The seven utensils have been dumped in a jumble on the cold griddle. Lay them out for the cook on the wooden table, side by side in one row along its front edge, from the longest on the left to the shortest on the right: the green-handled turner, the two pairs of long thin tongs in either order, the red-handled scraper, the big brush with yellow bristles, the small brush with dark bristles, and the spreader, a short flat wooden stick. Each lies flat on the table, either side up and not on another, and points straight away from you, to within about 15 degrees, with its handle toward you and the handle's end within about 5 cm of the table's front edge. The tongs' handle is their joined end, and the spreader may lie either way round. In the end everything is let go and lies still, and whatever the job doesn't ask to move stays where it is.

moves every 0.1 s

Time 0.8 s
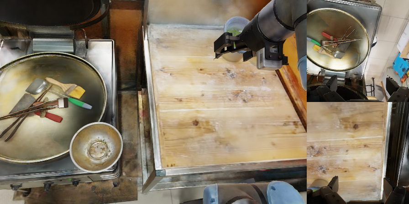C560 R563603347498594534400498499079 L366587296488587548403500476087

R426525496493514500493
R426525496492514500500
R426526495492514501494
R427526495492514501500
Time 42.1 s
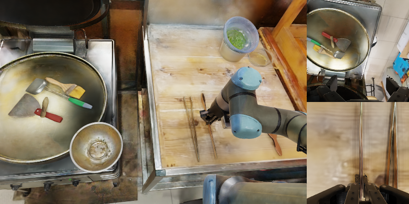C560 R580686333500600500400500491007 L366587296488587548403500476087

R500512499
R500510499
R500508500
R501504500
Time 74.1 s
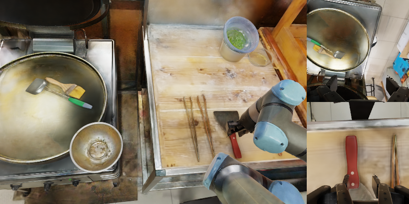C560 R600677319500600499400500498044 L366587296488587548403500476087

R441466519499518500500
R428481522498522500500
R427488523499522500500
R425496524499522500500
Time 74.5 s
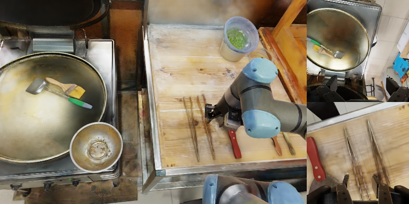C560 R576670327500600498403500524044 L366587296488587548403500476087

R424498525499522501500
R424499524499522501500
R424499524499523501500
R424499524499523501500
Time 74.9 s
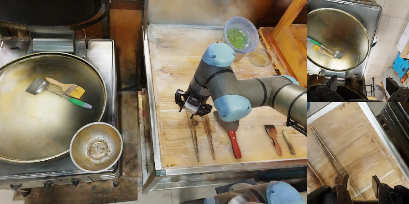C560 R548670335498600496414500551044 L366587296488587548403500476087

R424500524498523501500
R424500524499522501500
R424500523499522501500
R424500524499522501495
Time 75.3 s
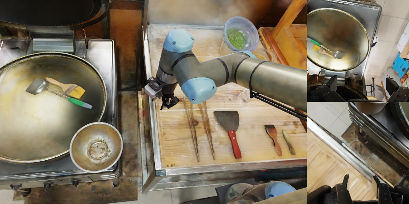C560 R521670344496600496431500573044 L366587296488587548403500476087

R423500524499523502495
R424500523499523502495
R424500523499523502500
R424499524499522501500
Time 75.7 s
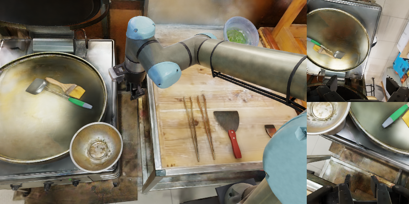C560 R493670353493600496455500589039 L366587296488587548403500476087

R424500524499522501500
R424500523499522501500
R424501523499523502500
R424500523500523502500
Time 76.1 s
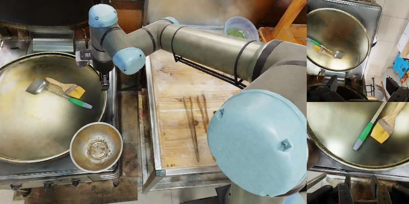C560 R466670361490600498482500598039 L366587296488587548403500476087

R424500523500522502500
R424501523500522501500
R425502523500522501500
R425507524500523501500
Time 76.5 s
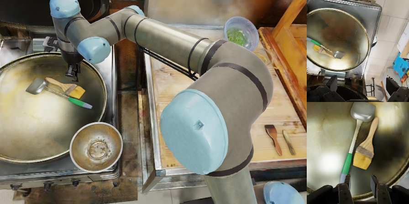C560 R438670370488599501510500599039 L366587296488587548403500476087

R426512524500522502500
R432527524500520502500
R438538524501518501500
R456550520500513500495
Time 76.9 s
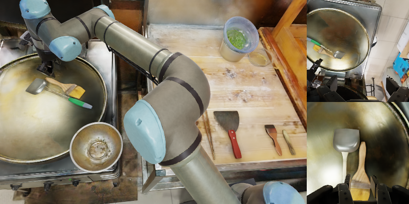C560 R414680379487599505534500594039 L366587296488587548403500476087

R470553515500509500495
R488546508500503500500
R494534505
R499516502
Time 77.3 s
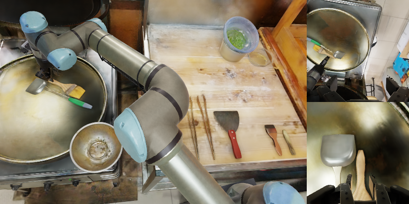C560 R409695382487599506539500592034 L366587296488587548403500476087

R500509501
hold
hold
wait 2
R502508500
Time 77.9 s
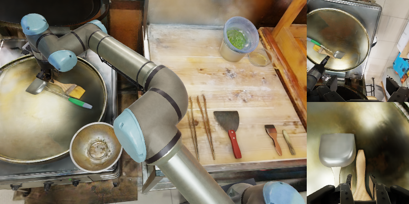C560 R409696382487599506539500592034 L366587296488587548403500476087

R503516500
R503521500
R500519501
R499518500
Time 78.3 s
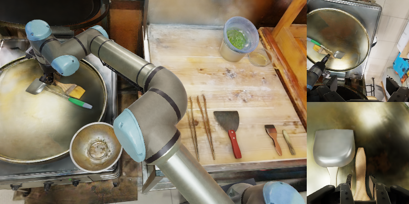C560 R410703382487599506539500592034 L366587296488587548403500476087

R499515500
R498510500
R498509500
R499505500
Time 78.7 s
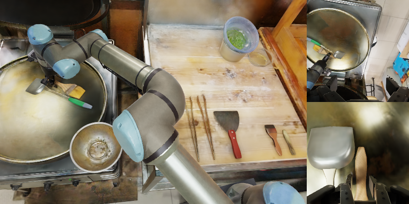C560 R409707383488599506539500592034 L366587296488587548403500476087

R499502500
R499500500500500501466
R499499500500500501466
R500500499499500500467
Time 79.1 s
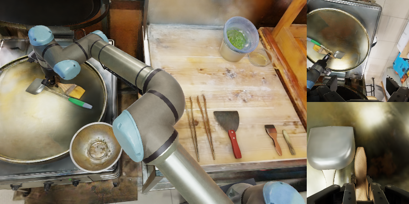C560 R409707382487599505539500592020 L366587296488587548403500476087

R500498500500500500480
R500498500500500500480
R500502499500500500481
R499498500
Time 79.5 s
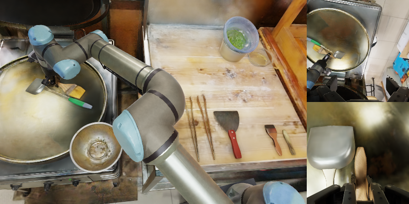C560 R409707382487599505539500592020 L366587296488587548403500476087

hold
hold
R501502499
hold
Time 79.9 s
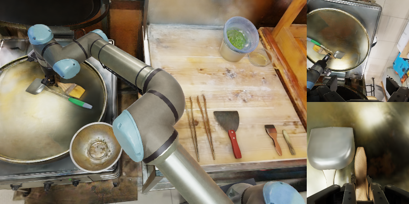C560 R409707382487599505539500592020 L366587296488587548403500476087

hold
hold
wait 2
R500490500
R500481499
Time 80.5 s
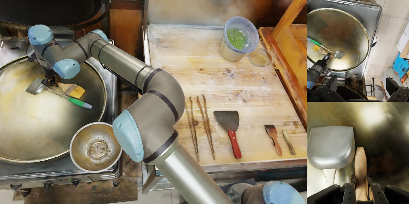C560 R409706382487599505539500592020 L366587296488587548403500476087

R502463496
R504453494
R515441489500496500490
R524437487500494500490
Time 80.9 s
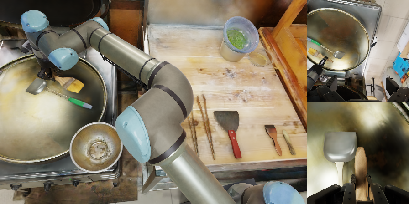C560 R412689380487599505537500593020 L366587296488587548403500476087

R542441482500489500490
R552449482500487500490
R565467478500483500490
R569476479500482501490
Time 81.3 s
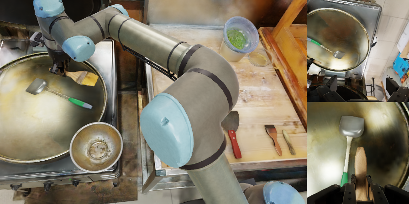C560 R432672372487599503520500598020 L366587296488587548403500476087

R574490478500481501490
R574494479500481500490
R574499479500480500490
R574499479500480500490
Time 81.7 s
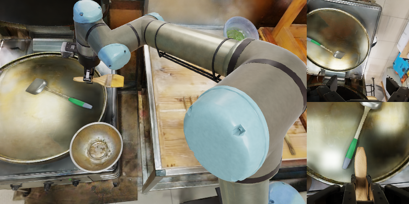C560 R458670365486599499495500600020 L366587296488587548403500476087

R575499479500480500490
R574499479500481500490
R575500479500481500490
R574500479500481500490
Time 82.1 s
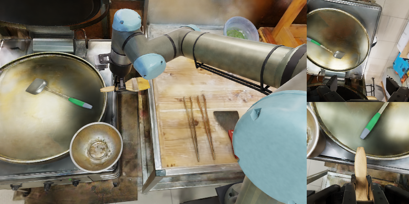C560 R482670358487599496474500597020 L366587296488587548403500476087

R575500478500481500490
R574500478500481501490
R575500478500481501490
R574500479500480500490
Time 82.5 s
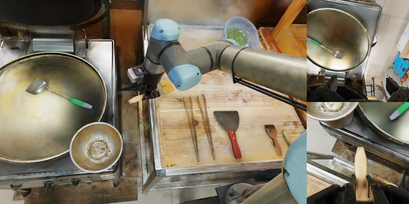C560 R513670349488599493449500586020 L366587296488587548403500476087

R575500479500480500490
R575500478500480500490
R575500478500481500490
R575500478500481500490
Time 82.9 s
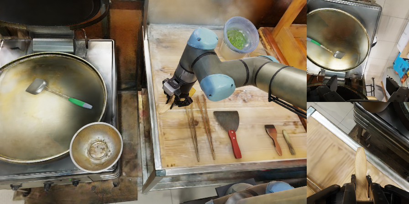C560 R540670342490599490429500570020 L366587296488587548403500476087

R575501478500481500490
R575501478500481500490
R574501478500481500490
R575501478500480500490
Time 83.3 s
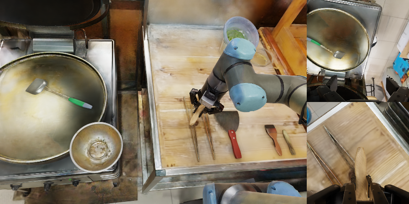C560 R567670334492599488414500551020 L366587296488587548403500476087

R575501478500480500490
R575501477500480500490
R574501477500481500490
R574501477500481500490
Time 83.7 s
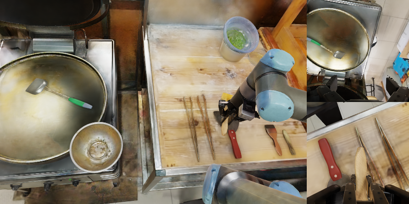C560 R594670326496599487404500528020 L366587296488587548403500476087

R574503478500481500490
R574504478500481500490
R572511478500481500490
R570516479500482500490
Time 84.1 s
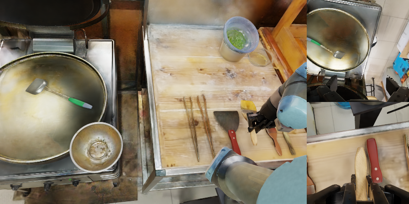C560 R621672319499599487400500505020 L366587296488587548403500476087

R555527483499485500490
R541533487499489500490
R520533493499494500490
R509527496
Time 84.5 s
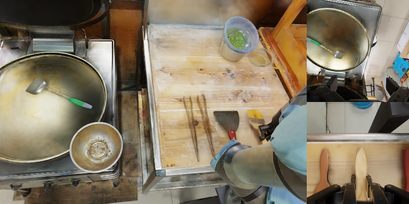C560 R635683315501599486400500492020 L366587296488587548403500476087

R500515498
R499507498
hold
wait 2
R500507498
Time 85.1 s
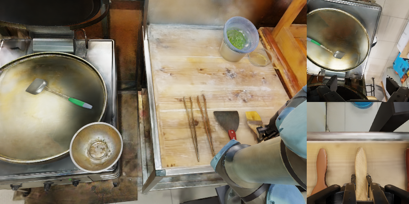C560 R635686315501599486400500492020 L366587296488587548403500476087

R500512497
R500514498
R500511499
R500507500
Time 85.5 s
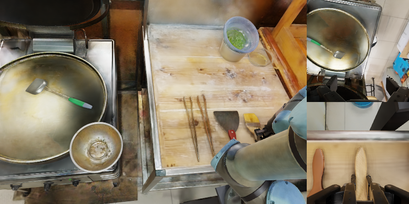C560 R635690314501599486400500492020 L366587296488587548403500476087

R500503500
hold
hold
hold
R500500500500500500515
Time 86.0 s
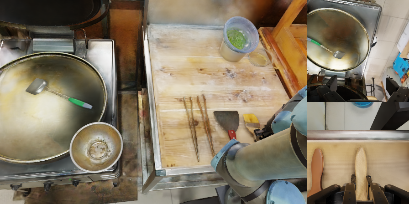C560 R635690314501599486400500492020 L366587296488587548403500476087

R500500500500500500515
R500500500500500500515
R500500500500500500508
hold
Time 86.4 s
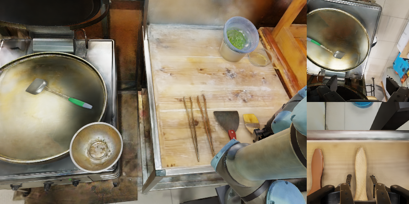C560 R635690314501599486400500492034 L366587296488587548403500476087

hold
R499489500
R499479500
R488462504501498500500
R476455506501496500500
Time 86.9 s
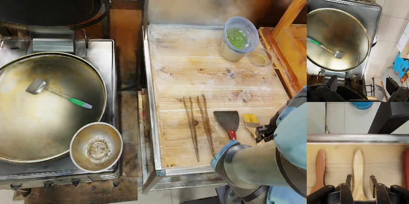C560 R632682314501599486400499490034 L366587296488587548403500476087

R452457512502492500500
R438467515502490500500
R426481518502488500500
R425488518502488500500
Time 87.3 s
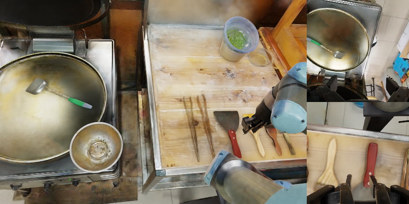C560 R610671320503599488402500478034 L366587296488587548403500476087

R423496518501487500500
R422498518501487501500
R422500519501487501500
R423500518502488501500
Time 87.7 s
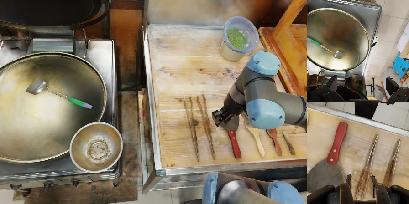C560 R582670326504599490407500462034 L366587296488587548403500476087

R423500518502488500500
R423500518502488501500
R422500518502487501500
R422500518501487501500
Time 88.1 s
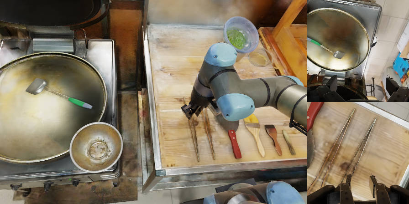C560 R554670333504600493415500448034 L366587296488587548403500476087

R422500518501487501500
R422500518501488501500
R422500517502488501500
R422500517501488501500
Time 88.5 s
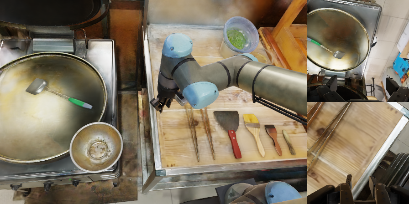C560 R526670339504600495424500435034 L366587296488587548403500476087

R423500518501487501500
R423500518501487501500
R422500517501487501500
R422501517501488501500
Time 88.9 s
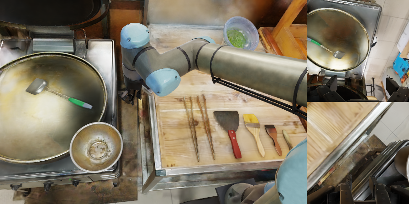C560 R498670346504600497435500424034 L366587296488587548403500476087

R422501517501488501500
R423501517501487502500
R423501517501487502500
R423502517500487502500
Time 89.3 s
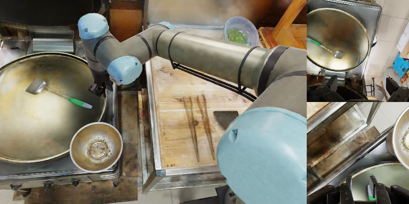C560 R470670352502600499448500415034 L366587296488587548403500476087

R423507516500488501500
R423512516500487501500
R429526515501488501500
R434537514501489501500
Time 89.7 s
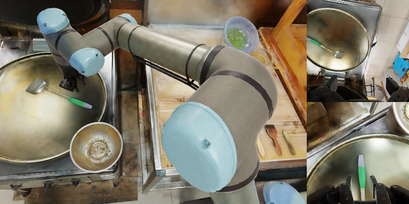C560 R443675358501600500462500408034 L366587296488587548403500476087

R455551509500493501500
R469555506500495500500
R488547502
R493535501
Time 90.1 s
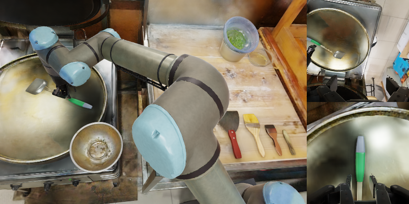C560 R432693360500600500467500406034 L366587296488587548403500476087

R499517500
R500509499
hold
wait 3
R502509499
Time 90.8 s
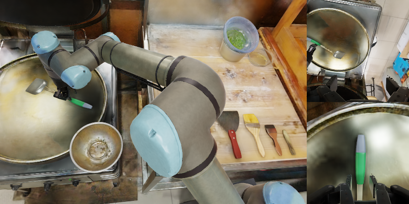C560 R432696360500600500467500405034 L366587296488587548403500476087

R503517500500501501500
R503522500
R501521501
R500518501
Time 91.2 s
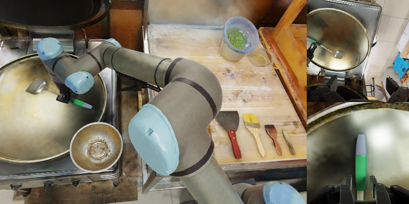C560 R433703360500600500467500406034 L366587296488587548403500476087

R500515501
R501511500
R501510500
R501506500
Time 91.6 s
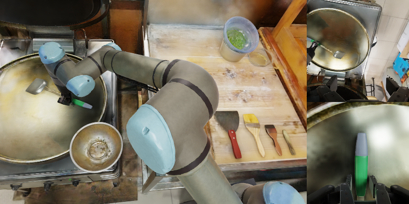C560 R433707360500600500467500406034 L366587296488587548403500476087

R500503501
R500500501500501500466
R500500501500501500466
R500500501500500500467
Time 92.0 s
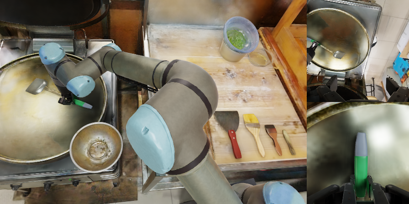C560 R433707360500600500466500406022 L366587296488587548403500476087

R500500501500500500478
R500500501500500500478
R500500500500500500478
hold
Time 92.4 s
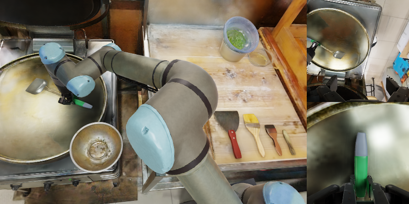C560 R433707360500600500467500406022 L366587296488587548403500476087

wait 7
R500491500
R500482500
R502464500500501500490
R503451500
R513438495500505500490
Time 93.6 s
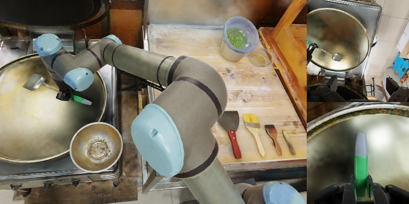C560 R434695360500600500466500406022 L366587296488587548403500476087

R522433492500507500490
R539439484500512500490
R550448479500515500490
R562466474500519500490
